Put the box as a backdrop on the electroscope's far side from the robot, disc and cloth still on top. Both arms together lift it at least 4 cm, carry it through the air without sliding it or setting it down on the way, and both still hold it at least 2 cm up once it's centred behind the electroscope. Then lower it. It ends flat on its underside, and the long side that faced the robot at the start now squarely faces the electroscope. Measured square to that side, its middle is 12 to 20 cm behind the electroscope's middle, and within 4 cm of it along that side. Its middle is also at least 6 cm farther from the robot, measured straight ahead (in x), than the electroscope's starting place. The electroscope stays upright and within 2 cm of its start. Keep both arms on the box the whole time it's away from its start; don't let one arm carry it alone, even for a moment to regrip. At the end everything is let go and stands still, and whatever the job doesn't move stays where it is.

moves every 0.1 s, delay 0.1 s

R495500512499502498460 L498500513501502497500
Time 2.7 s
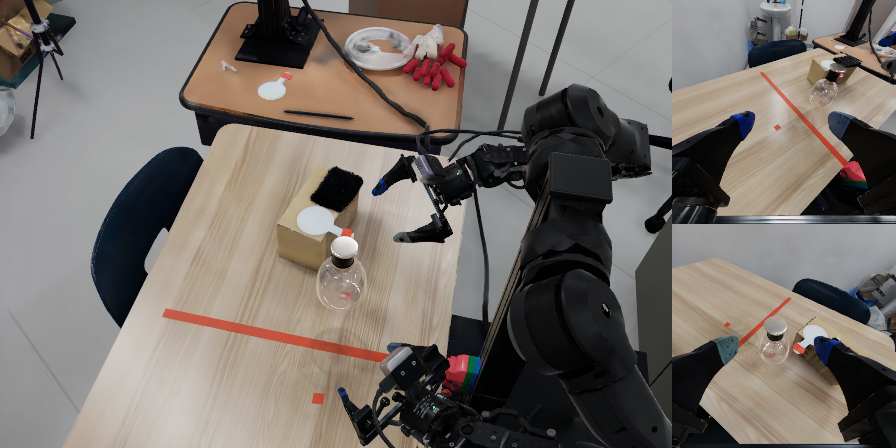C551 R519718428410536474468488594092e618681434 L509716359439535570574497567092e590682302

R489501526497505496460 L495499528502504494500
R487500536497506496460 L492495538504505494500
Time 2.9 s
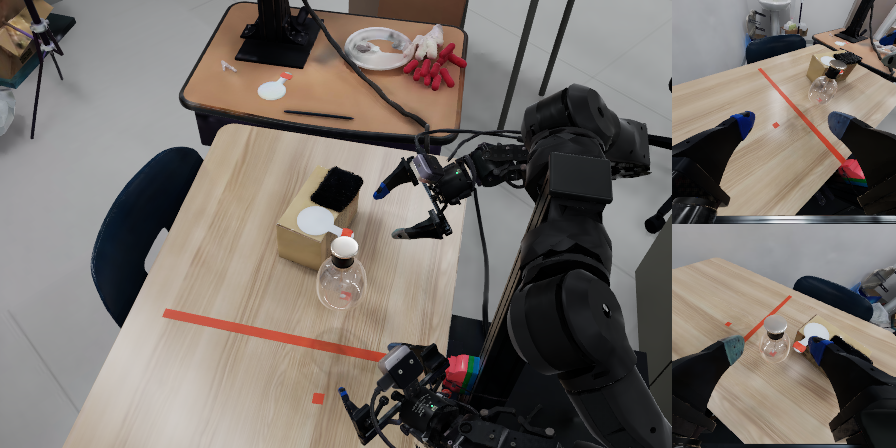C551 R518719431411539475470492595059e617682435 L510718362443540571576492565092e588684303

R488500538498507496466 L490492541506505495500
R491500535498506496478e489495520 L490493537505505496500
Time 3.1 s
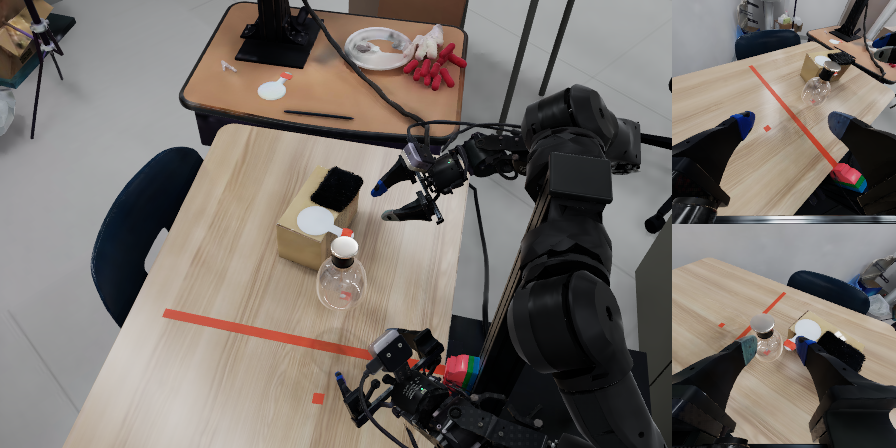C551 R516719436411541477473495596040e615682437 L509718368446541573577488563092e585687304

R493500535497506496491e490491522 L489494537505505496500
R496503539498506495500 L489496538505504494500
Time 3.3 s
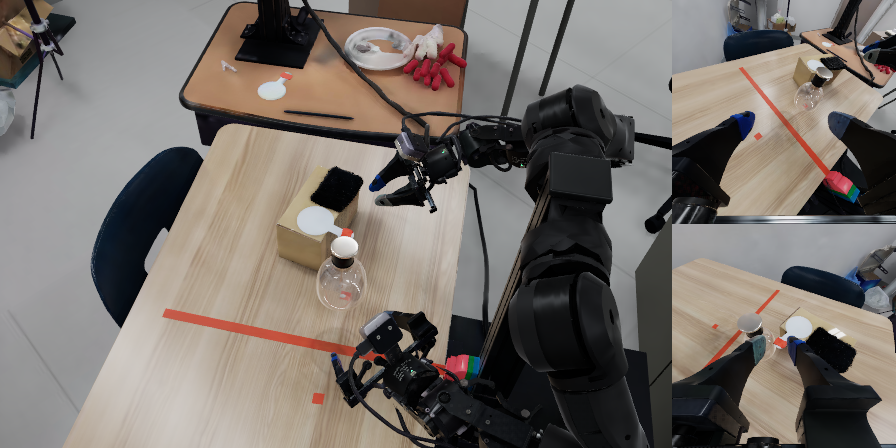C551 R515719442412543479476498597025e613682441 L507718375450541576578484560092e581692307

R497504541498507495500 L489496541505505493500
R498504541498507495500 L489496542505505494500
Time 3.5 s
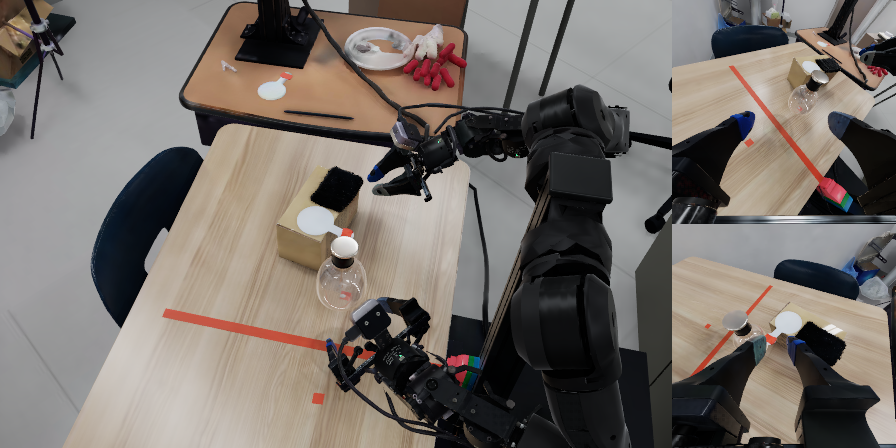C551 R515721451413547483481502598024e611680445 L506718384456543579579476557092e576697312

R500504540497507495500 L489496541505505494500
R501505540497507496500e490487519 L490496542505505493500
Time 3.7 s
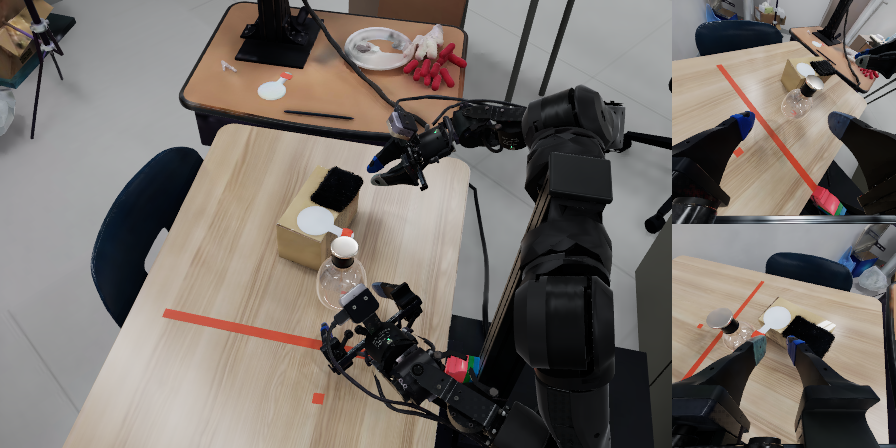C551 R515722456414549485485504599024e609679447 L504719389460543581579473554092e572700316

R502507540497507495500e489486519 L489497542505505493500
R504510538497507494500 L490498542505506493500
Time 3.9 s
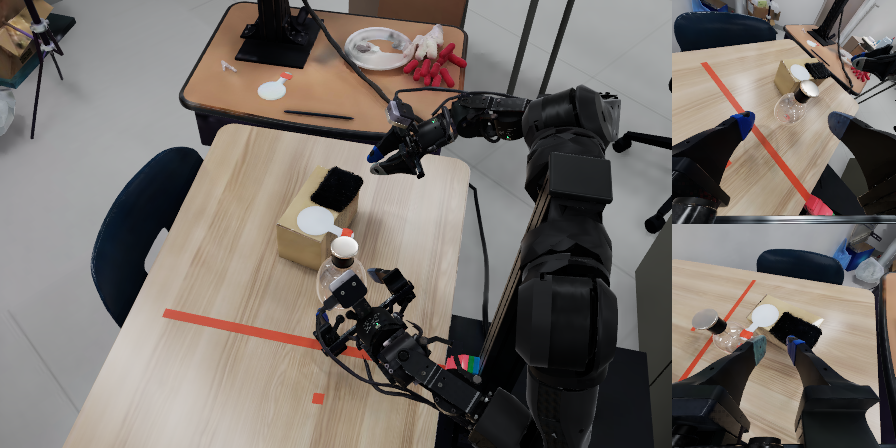C551 R515723464415551487490507599024e608677450 L503720396465544583579467551092e567702321

R504510538497508494500 L490499542505506493500
R503512535497508494500 L491500542505506492500
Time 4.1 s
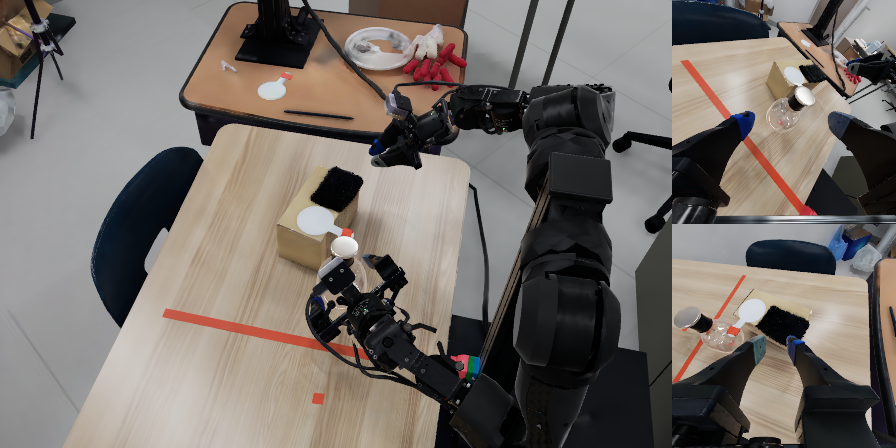C551 R516725471417555490495510599024e605676452 L501721403470544585579461548092e562704327

R502513534496508494500e484495513 L492501542505507491500
R502514533495508495500e482495512 L492501542505507491500e466496524
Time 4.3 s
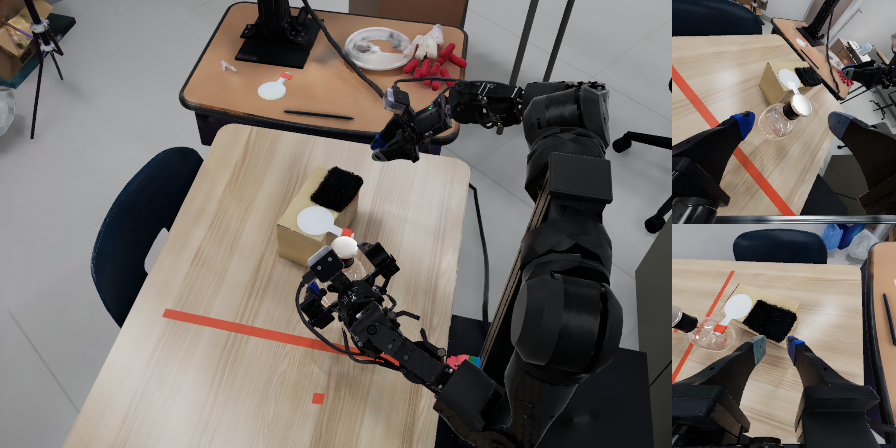C551 R517728477419559493501513599024e603676454 L499722411476543587577454544092e557705332

R501518530496508494500 L493504541505508491500e464493522
R498521525496509494500 L492507538504508492500
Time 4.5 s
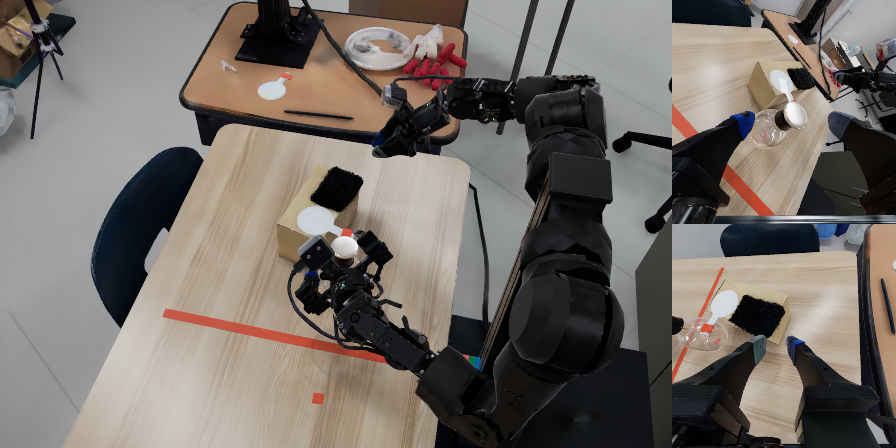C551 R518732483422562495506516598024e599675456 L499724418484542589575447538092e551704337

R495519520496509495500 L493507534504507492500
R495510511497506498500 L496500523503504496500
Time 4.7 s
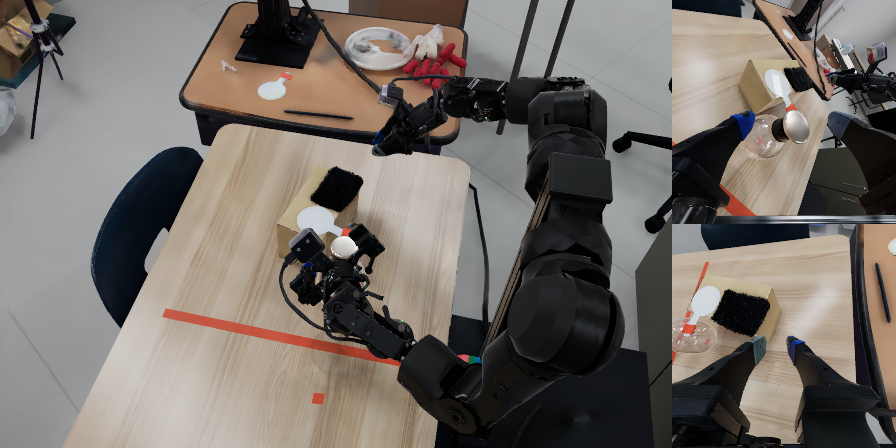C551 R519737487425567498513518598024e596677457 L497727425491541591573441534092e546702341

R493510505497505499500 L498500517503503496500e480491508
R492514503497505498500 L499503516503504495500e478489506
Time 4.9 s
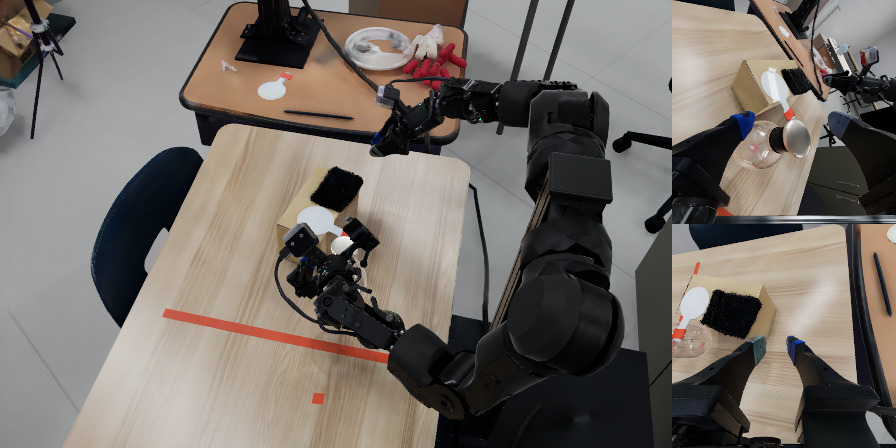C551 R518739489426568499516519597024e593679456 L497727429494538592571437531092e542701344

R492516502496505497500e485506500 L498508513500505497500
R493512503497505498500e487503501 L495505511501503498500
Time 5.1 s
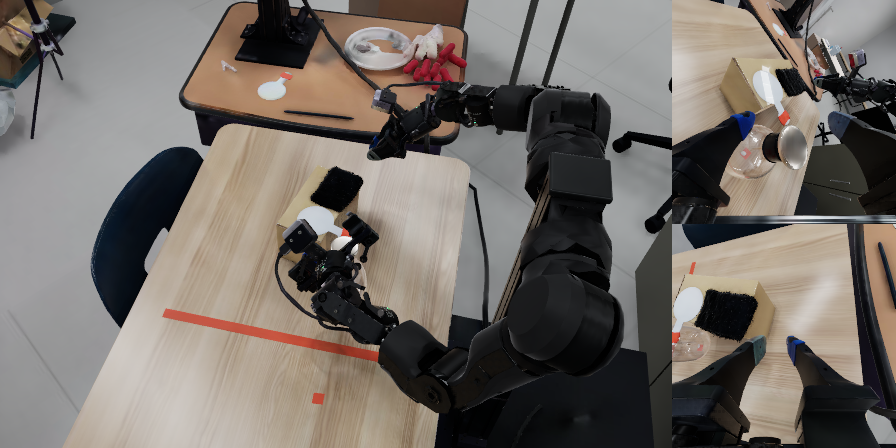C551 R517743489429570499520522596024e590680456 L497730431499538592569434528092e538699346

R495506503499503499500 L498499510502502499500
R495504502499503500500 L500498508502502498500e488493503
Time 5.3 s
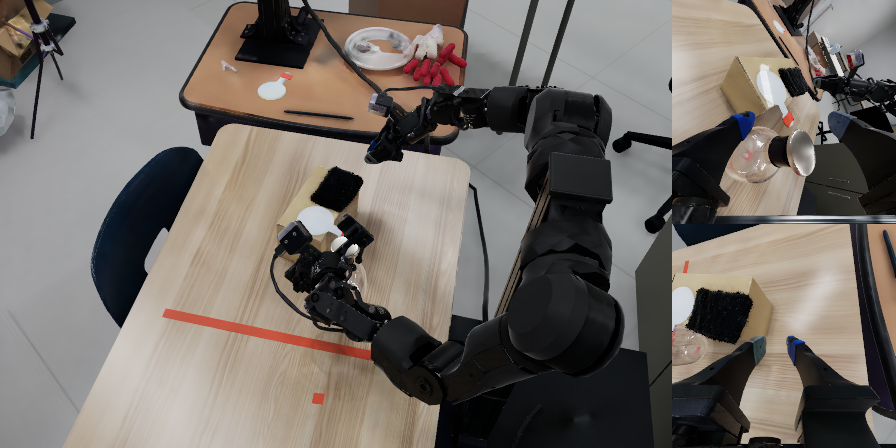C551 R516744489429571499521522595024e588681456 L496730433500537593569433527092e537698347

R495505500 L500498507502502498500e487492501
R496507499499503499500 L499502503
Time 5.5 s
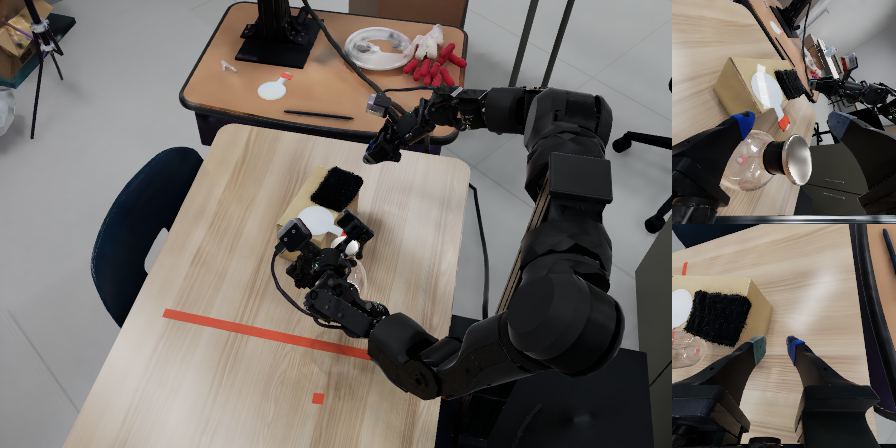C551 R515745489429571500523523595024e587682456 L498730435503535594567430524092e535696348

R496507499499503498500 L497503501500502500500
R496507500 L498502503
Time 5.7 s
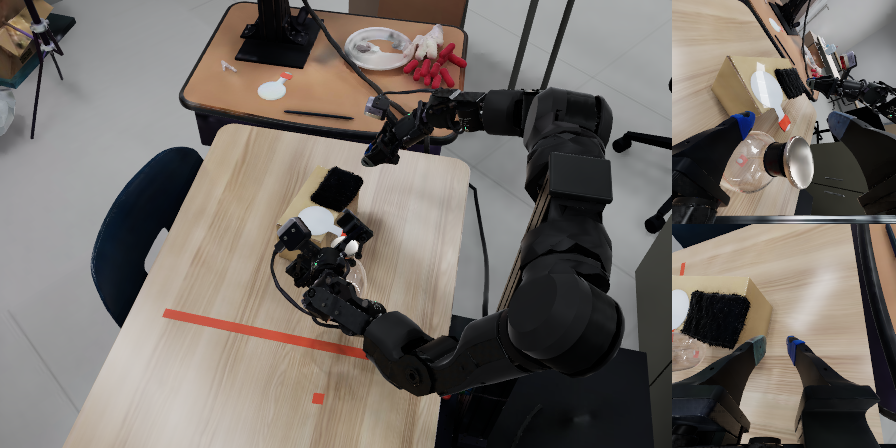C551 R515746489430572500524523594024e587682456 L497731435504535593567430524092e534696348

R495506500499502499500 L498501505501501499500
R497503500 L500497506
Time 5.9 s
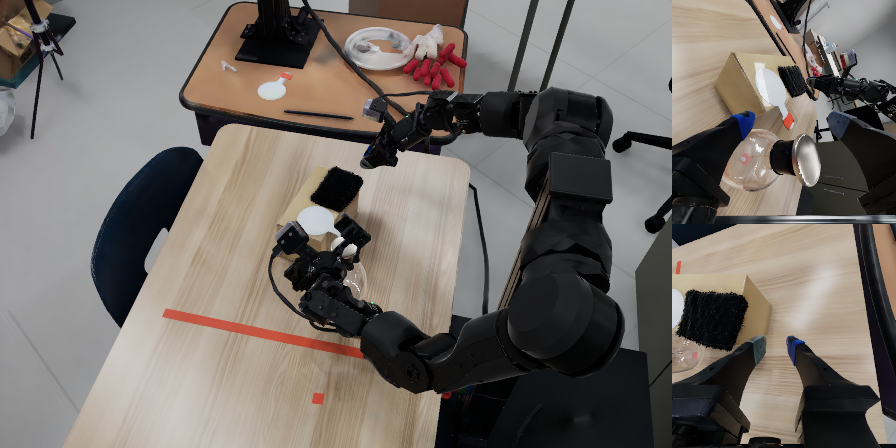C551 R514748489431573501525523594024e586683455 L496732434505536593567429524092e533695349

R498501500 L500496504e494496500
R499500501 L500496503e495497499
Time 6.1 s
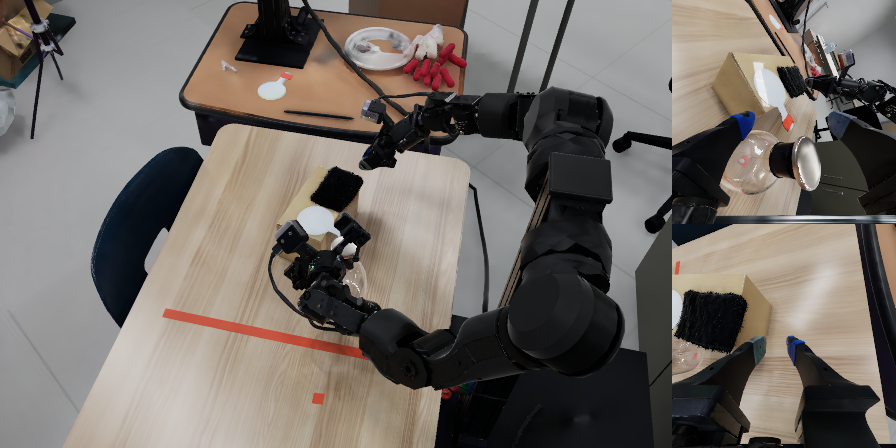C551 R514748488432573501526523594024e585683455 L497731436505533594566428522092e532694350

hold
L497499499
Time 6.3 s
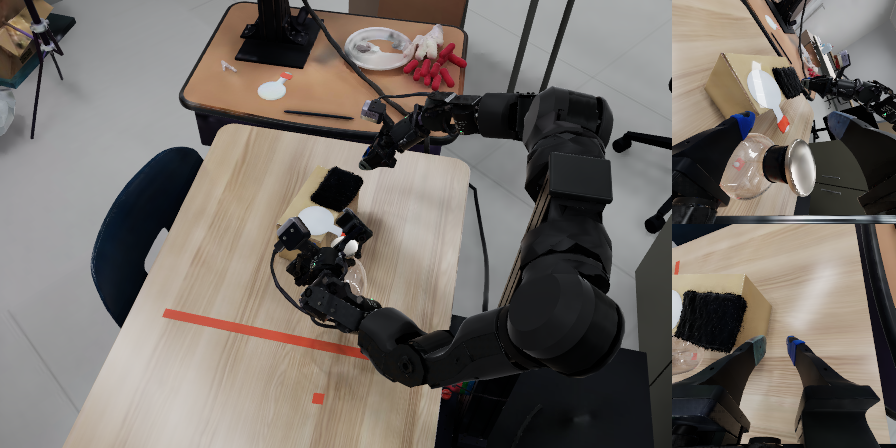C551 R514748488432573501526523594024e585683455 L497731436506534594566428521092e532694350

L498499500
hold
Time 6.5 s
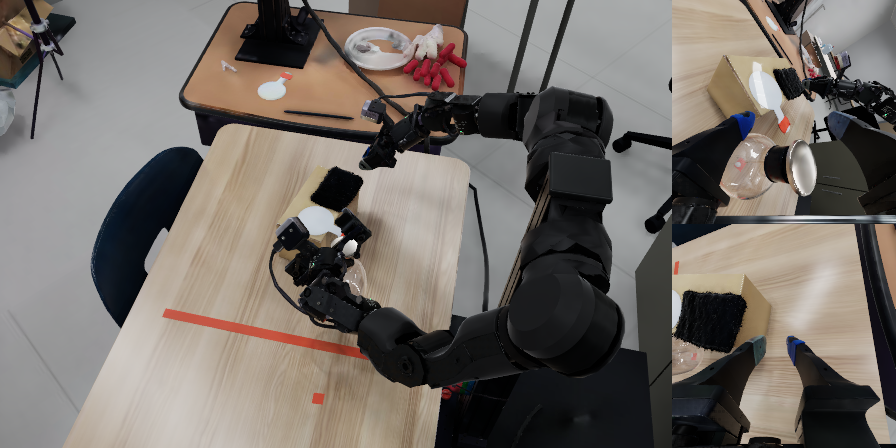C551 R514748488432573501526523594024e585683455 L497731436506534594567429522092e532694350

hold
hold
